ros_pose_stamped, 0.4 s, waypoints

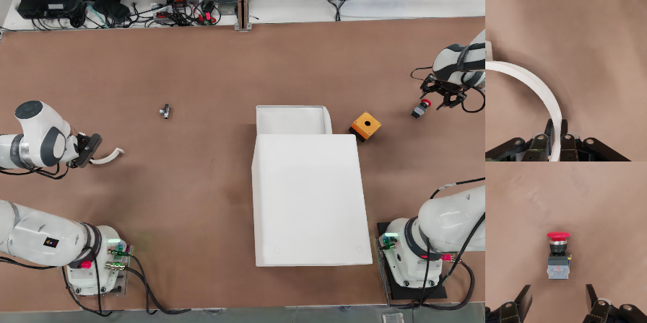R 483 -685 102, 0 0 -100, -70 -71 0, 61. L 313 605 31, -3 3 -100, -92 38 4, 8. Camera -95 12 1038, 36 1 -93, -2 -100 -2
right_pose: {position: {x: 0.4833, y: -0.6854, z: 0.1019}, orientation: {x: 0.926, y: -0.378, z: -0.001, w: 0.001}}
right_gripper: {position: 0.0614}
left_pose: {position: {x: 0.3132, y: 0.6053, z: 0.0311}, orientation: {x: 0.557, y: -0.830, z: -0.019, w: 0.006}}
left_gripper: {position: 0.0078}

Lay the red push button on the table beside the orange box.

right_pose: {position: {x: 0.4895, y: -0.6913, z: 0.0319}, orientation: {x: 0.927, y: -0.376, z: -0.004, w: 0.001}}
right_gripper: {position: 0.0616}
left_pose: {position: {x: 0.3182, y: 0.5662, z: 0.1012}, orientation: {x: 0.573, y: -0.820, z: 0.000, w: 0.000}}
left_gripper: {position: 0.0003}
